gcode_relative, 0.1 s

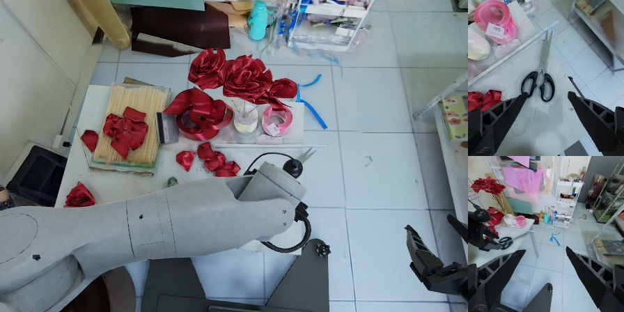R 357 -299 204, 78 23 -58, 27 -96 -2, 82. L 421 -48 50, 26 -17 -95, -51 -86 1, 81. Camera 269 41 734, 32 3 -95, 11 -99 1

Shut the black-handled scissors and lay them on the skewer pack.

T2 G91 G1 X3.2 Y0.9 Z-0.4 A0.1 B-0.2 C-1.8 S82.2
